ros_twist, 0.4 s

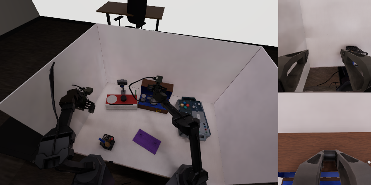R 651 -94 215, 86 -13 -49, -15 -99 0, 18. L 325 390 255, 9 -2 -100, -19 -98 0, 69. Camera -66 26 987, 63 3 -78, 9 -100 3

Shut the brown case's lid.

right_twist: {linear: {x: -0.146, y: 0.017, z: -0.037}, angular: {x: 0.00, y: 0.00, z: 0.00}}
right_gripper: {position: 0.000}
left_twist: {linear: {x: 0.000, y: 0.000, z: 0.000}, angular: {x: 0.00, y: 0.00, z: 0.00}}
left_gripper: {position: 0.069}
